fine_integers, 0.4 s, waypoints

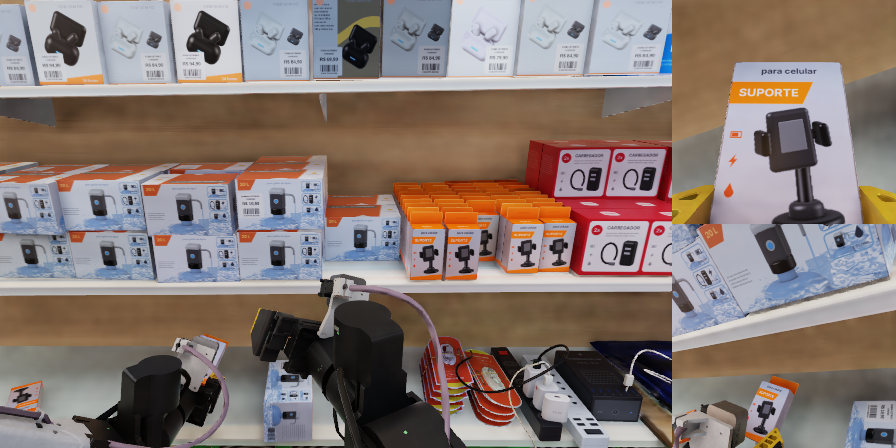R 214 -118 288, 89 45 3, 42 -82 -39, 94. L 341 85 122, 99 0 -13, -5 -94 -34, 50. Camera -321 -173 577, 96 1 -26, 1 -100 0
21424,-11763,28771,-18470,-594,-17314,9365,34061,8500,12178,-21693,3861,-19097,5040

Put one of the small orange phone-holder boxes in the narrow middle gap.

22328,-17319,27385,-22370,2713,-11602,8674,29309,-4599,13421,-19015,8417,-20171,963
